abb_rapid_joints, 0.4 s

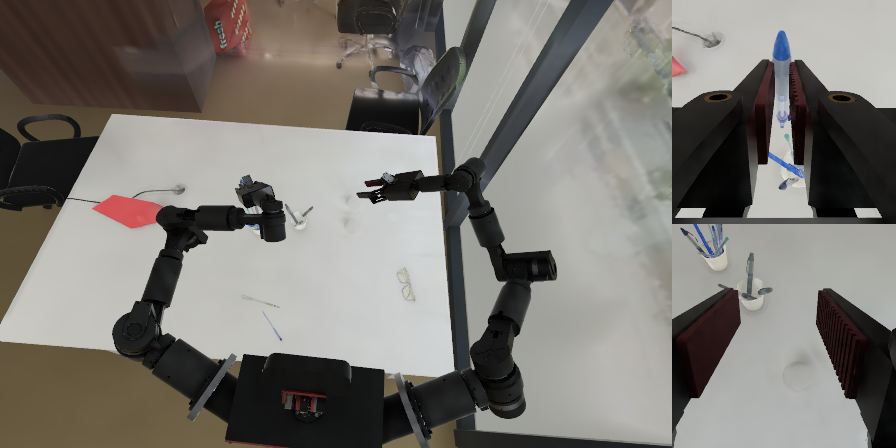R joints -37 47 85 -90 83 84 -17, 609 -88 362, 31 68 -67, 91 -43 -1, 47. L joints 3 65 -29 -94 -42 128 -103, 591 337 333, 58 49 -66, 58 -81 -9, 9. Camera -91 -42 1367, 48 3 -88, 10 -99 2
T_ROB_R: MoveAbsJ [-37.5,47.2,85.2,-90.1,82.8,84.1,-16.8], vmax, fine, tool0;
T_ROB_R: g_MoveTo 47.2;
T_ROB_L: MoveAbsJ [3.0,64.8,-28.7,-93.6,-42.3,127.7,-103.3], vmax, fine, tool0;
T_ROB_L: g_MoveTo 8.7;

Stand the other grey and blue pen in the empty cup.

T_ROB_R: MoveAbsJ [-36.8,47.3,85.0,-89.2,82.8,84.5,-17.2], vmax, fine, tool0;
T_ROB_R: g_MoveTo 49.1;
T_ROB_L: MoveAbsJ [5.1,65.4,-28.0,-93.5,-41.3,126.2,-104.7], vmax, fine, tool0;
T_ROB_L: g_MoveTo 3.9;
